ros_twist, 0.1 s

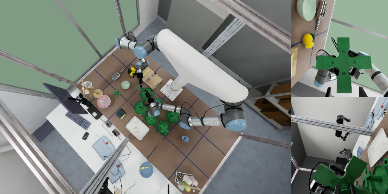R 342 -320 330, 68 74 -4, 10 -14 -98, 24. L 340 -233 349, -40 -91 -8, 28 -21 94, 54. Camera 554 -51 1503, -13 -12 -98, -67 74 0

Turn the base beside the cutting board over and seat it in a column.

right_twist: {linear: {x: -0.004, y: -0.002, z: -0.001}, angular: {x: 0.00, y: 0.00, z: 0.00}}
right_gripper: {position: 0.000}
left_twist: {linear: {x: -0.016, y: -0.038, z: -0.002}, angular: {x: 0.00, y: 0.00, z: 0.00}}
left_gripper: {position: 0.054}
